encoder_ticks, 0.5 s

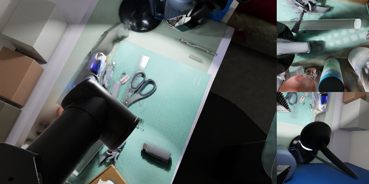R joints 36 -11 -7 -159 -15 82 -3, 272 -243 200, 57 4 -82, 12 -99 4, 105. L joints -80 15 -131 -94 -131 -48 6, 352 85 28, 12 -1 -99, 95 -27 12, 27. Camera 197 142 878, 9 -21 -97, -91 -40 0
2461,1925,1969,244,1874,2975,2011,105,1140,2213,552,978,556,1497,2115,27

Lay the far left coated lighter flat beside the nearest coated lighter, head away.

2461,1925,1969,244,1874,2975,2011,105,1098,2246,552,905,574,1461,2101,21
